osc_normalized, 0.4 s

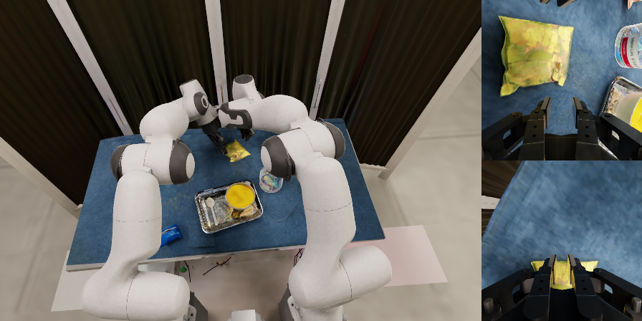R 697 -74 66, -1 0 -100, -82 -57 1, 16. L 626 33 68, -42 -33 -85, -71 -46 53, 28. Camera -155 -12 1101, 57 -2 -82, -8 -100 -3

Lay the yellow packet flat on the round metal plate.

[0.002, -0.003, 0.000, 0.000, 0.000, 0.000, 0.63, 0.001, 0.003, -0.004, 0.009, -0.007, -0.005, 0.34]
